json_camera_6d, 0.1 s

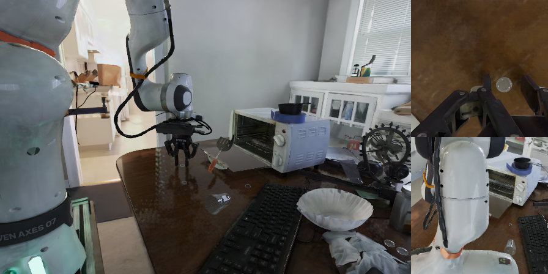R -95 107 874, -2 97 26, -97 -8 24, 41. Camera 354, 1 -96 -27
{"arm": {"position": [-0.095, 0.107, 0.874], "rotation": [-0.256, 0.245, -0.935, -0.967, -0.080, 0.244], "gripper": 0.041}}

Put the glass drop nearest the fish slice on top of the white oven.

{"arm": {"position": [-0.095, 0.109, 0.877], "rotation": [-0.258, 0.255, -0.932, -0.966, -0.081, 0.246], "gripper": 0.040}}
